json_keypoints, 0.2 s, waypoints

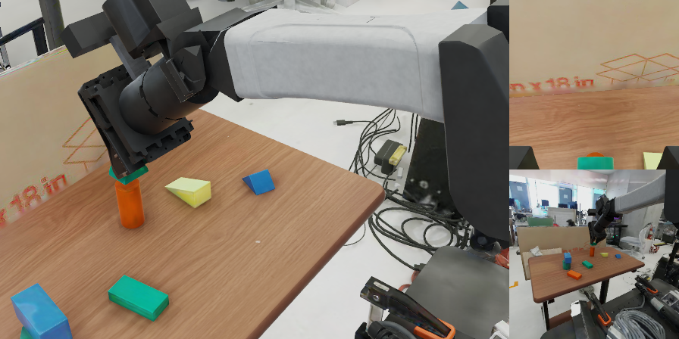R 633 -19 95, 75 -4 -66, -5 -100 0, 30. Camera 162 346 526, 50 -62 -60, -78 -62 0
{"arm": {"points": [543.1, -13.9, 174.2, 634.5, 6.5, 95.1, 632.2, -43.5, 95.3]}}

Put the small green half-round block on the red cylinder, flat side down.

{"arm": {"points": [549.0, -16.3, 166.4, 639.6, -10.8, 87.2, 638.7, -30.8, 87.3]}}
